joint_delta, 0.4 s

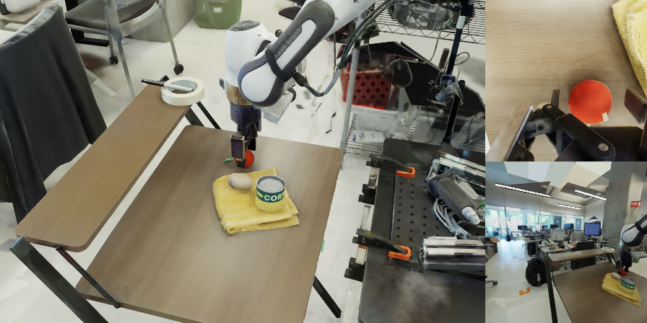R joints -12 57 1 -88 -2 144 -9, 665 -123 31, -3 1 -100, 0 100 1, 77. Camera 326 907 812, 26 -76 -59, -95 -32 0

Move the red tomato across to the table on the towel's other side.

R502508497501498524501496
